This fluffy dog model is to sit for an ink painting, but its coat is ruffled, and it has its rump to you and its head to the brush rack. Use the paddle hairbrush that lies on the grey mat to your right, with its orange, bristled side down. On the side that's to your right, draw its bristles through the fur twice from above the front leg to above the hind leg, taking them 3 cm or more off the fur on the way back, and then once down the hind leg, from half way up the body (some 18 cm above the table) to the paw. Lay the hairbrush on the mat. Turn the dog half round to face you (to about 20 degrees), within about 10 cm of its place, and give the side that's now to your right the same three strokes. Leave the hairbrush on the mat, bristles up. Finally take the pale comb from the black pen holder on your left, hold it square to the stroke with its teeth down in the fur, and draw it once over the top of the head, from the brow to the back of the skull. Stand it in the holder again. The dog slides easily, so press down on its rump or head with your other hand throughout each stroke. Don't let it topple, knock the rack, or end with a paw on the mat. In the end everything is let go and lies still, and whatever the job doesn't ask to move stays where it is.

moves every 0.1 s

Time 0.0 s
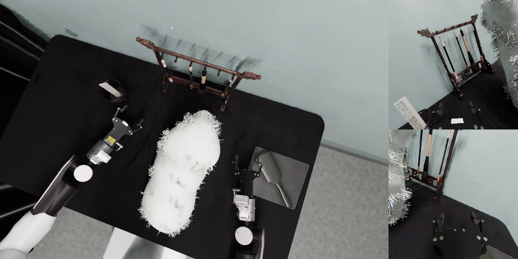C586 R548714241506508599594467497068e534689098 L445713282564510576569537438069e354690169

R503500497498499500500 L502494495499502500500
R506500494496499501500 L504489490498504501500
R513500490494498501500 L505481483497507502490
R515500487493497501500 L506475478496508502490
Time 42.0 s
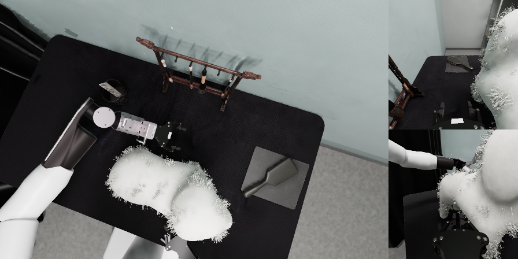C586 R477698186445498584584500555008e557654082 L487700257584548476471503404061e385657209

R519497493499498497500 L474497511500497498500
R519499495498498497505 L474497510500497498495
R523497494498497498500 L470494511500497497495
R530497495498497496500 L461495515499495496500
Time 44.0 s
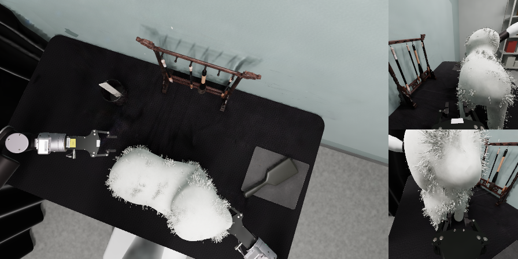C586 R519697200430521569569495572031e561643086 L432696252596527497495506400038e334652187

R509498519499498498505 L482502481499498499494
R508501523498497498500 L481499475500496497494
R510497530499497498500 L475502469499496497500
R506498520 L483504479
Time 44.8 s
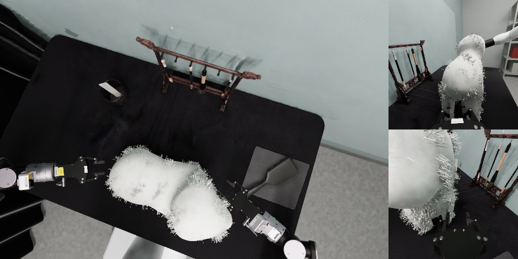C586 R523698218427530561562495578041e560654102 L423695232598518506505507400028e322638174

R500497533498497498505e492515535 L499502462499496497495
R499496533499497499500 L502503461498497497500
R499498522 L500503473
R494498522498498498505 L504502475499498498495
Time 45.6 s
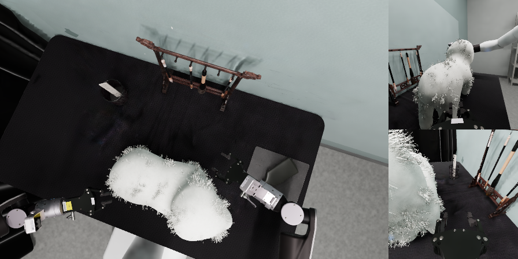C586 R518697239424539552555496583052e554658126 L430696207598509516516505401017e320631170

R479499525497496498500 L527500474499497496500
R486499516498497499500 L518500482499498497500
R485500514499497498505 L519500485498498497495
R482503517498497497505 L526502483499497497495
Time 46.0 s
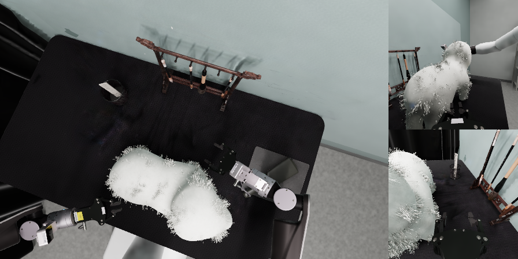C586 R512697246423543548552497586056e550657136 L439696200598505520520504402012e321636171

R475501521497496497500 L532501478499497495500
R484500514498497498500 L520501486499498497500
R483503510499497498505 L522503490499498497500
R480509509498497498500 L529506492500496497500
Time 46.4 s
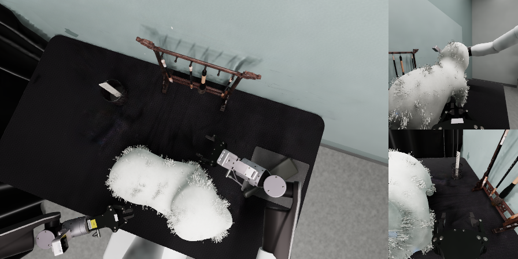C586 R505699252423546543548498588061e545656144 L449697195597501524524504403010e323646173

R471509510497496498500 L536507489499496496500
R482505507498497498500e491493514 L522505493499498497500
R484506505498498498505e493493512 L519504495499498497495
R486508505498498497500 L520506498499497498495
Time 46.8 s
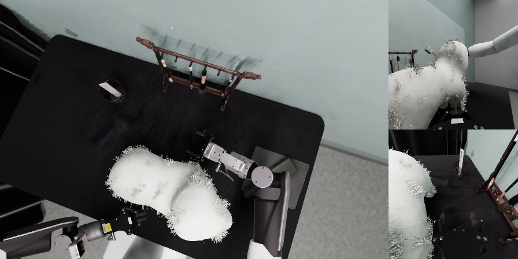C586 R497701255423550539545499589066e540654150 L459699193596497528528502404005e328659174

R481507504498497498500 L522505495
R485506503 L518505497500499498500
R489505502499499499500 L514504498
R492505501 L510504499500498499500
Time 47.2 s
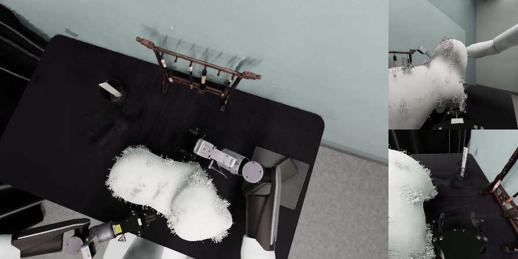C586 R492703256422551537543499591067e537654153 L466700191595494530530501405002e332667174

R493504501499499499500 L508503499500498499496
R494504501 L507503498
R493503501499499499500 L507503498
R494503501e495495506 L507503499
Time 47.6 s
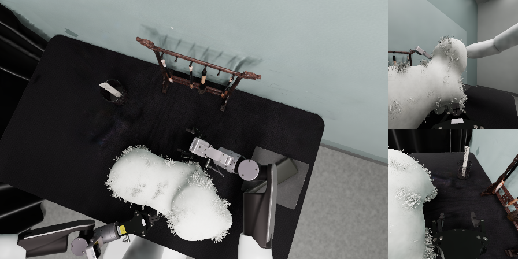C586 R490704257422552536542500591067e536654154 L469701191595494531531501405000e334670174

R494503502499499499500 L507503499499499499500
R496504501 L505502500
R497501500 L502502499
hold
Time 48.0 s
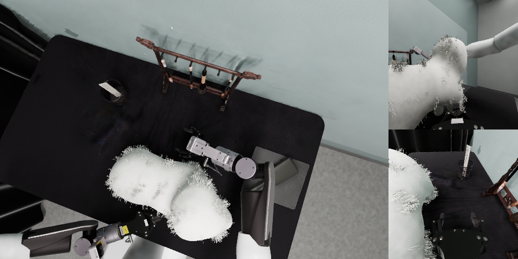C586 R488705257423553535541500591067e535653156 L470702190595493532532500405000e336672174

hold
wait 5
R499500498 L501500503
R499500496 L502500506
R498501492 L504499510
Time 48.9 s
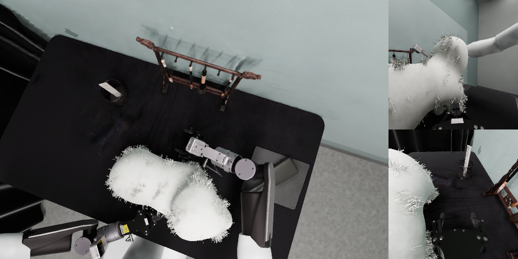C586 R488705256423553535541500591067e536653154 L471702192595493532532499405000e336672174

R497502490 L504498513
R498501492 L503499510
R498500493 L502499509
R497501493 L503499508
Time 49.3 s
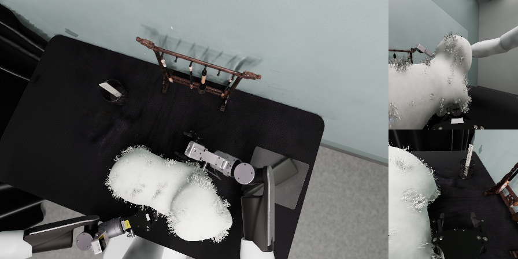C586 R488705253423554535541499591067e539654151 L472702195595493531532499405000e337672175

R497501492 L503498509
R496501492 L502499510
R495501491 L502499512
R494501490 L502499514
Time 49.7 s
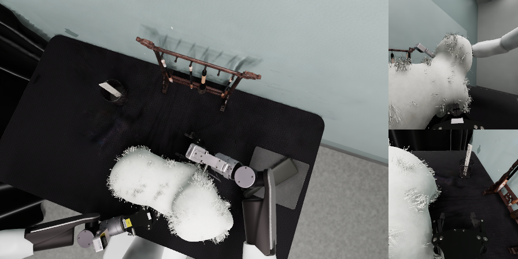C586 R488705253424554537543498590066e541654149 L473702195595493530530499405000e338673176

R493502491499497501500 L501498513
R491502492498497502500 L499498513501497500500
R490502492498497502500 L498498513501497500500
R490502492498497501500 L498498513501497500500
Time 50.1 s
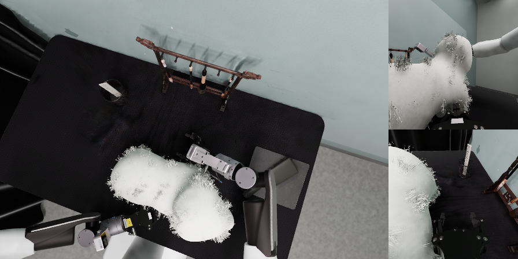C586 R489705252424554538544498590065e542654149 L473702195595493529529499404000e338673176

R490502492498497501500 L498498513501497500500
R490502492499497501500 L498498513501497500500
R490502492499497501500 L498498513501497500500
R490502492499496502500 L498498513501497500500
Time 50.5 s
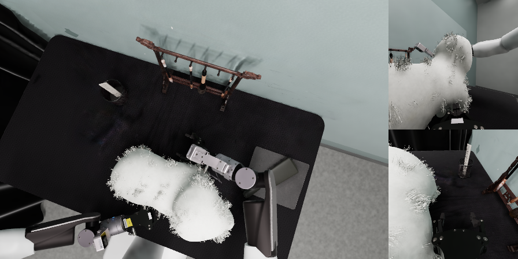C586 R489704252425554538544498590065e542654148 L473702195595493529529499404000e338673176

R490502492498496502500 L498498513501497500500
R490503492498497501500 L498498513501497500500
R490503492498497501500 L498498513501497500500
R490502492499497501500 L498498513501497500500
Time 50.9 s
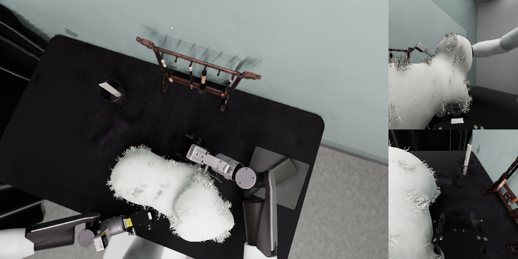C586 R489704252424554538544498590065e542654149 L473702195595493529529499404000e338673176

R490502492499497501500 L498498513501497500500
R491501493498497501500 L498496512501497500500
R491500494498497501500 L498495511501497500500
R493495494498497502500 L497491511501497500500
